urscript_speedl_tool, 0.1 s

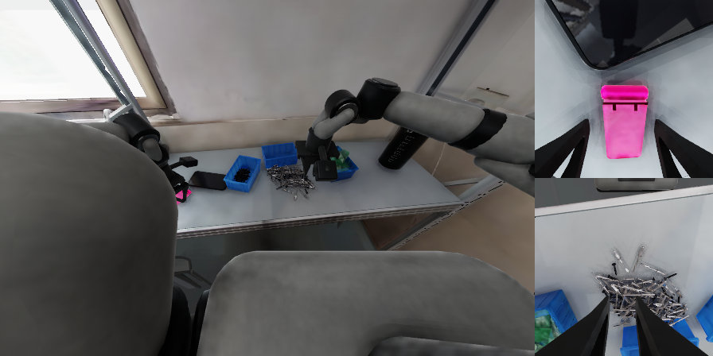R 126 310 322, 1 100 1, -100 1 1, 23. L -311 414 315, 0 100 0, 85 0 -53, 59. Base. Camera 430, 0 72 69, 100 0 0

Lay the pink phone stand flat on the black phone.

speedl(in_tool([0.000, 0.000, 0.000, 0.00, 0.00, 0.00]), a=5) # right
rq_move(190) # right
speedl(in_tool([0.003, 0.000, 0.004, 0.00, 0.00, 0.00]), a=5) # left
rq_move(103) # left
set_base([0.000, 0.000, 0.00])
